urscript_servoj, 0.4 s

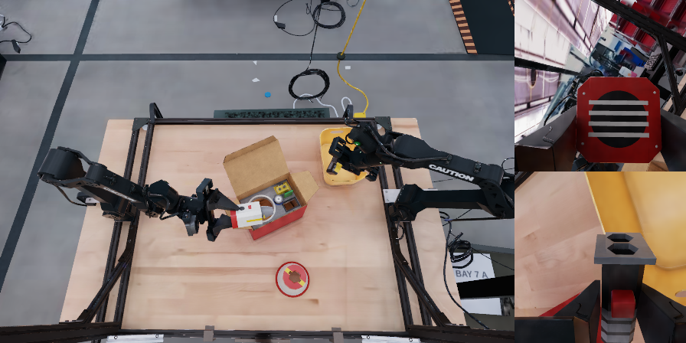R joints -30 56 42 -44 1 81, 126 -243 144, 28 45 -85, -29 -80 -52, 23. L joints -10 84 24 73 5 60, -80 66 265, -24 -95 22, -51 -7 -86, 48. Camera -299 -2 1032, 41 2 -91, 0 -100 -2
servoj([-0.5306, 0.9754, 0.7339, -0.7739, 0.0137, 1.4200]) # right
rq_move(182) # right
servoj([-0.1670, 1.4653, 0.4171, 1.2667, 0.0786, 1.0556]) # left
rq_move(102) # left

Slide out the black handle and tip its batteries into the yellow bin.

servoj([-0.5747, 1.0010, 0.7151, -0.7588, 0.0026, 1.4227]) # right
rq_move(255) # right
rq_move(239) # left
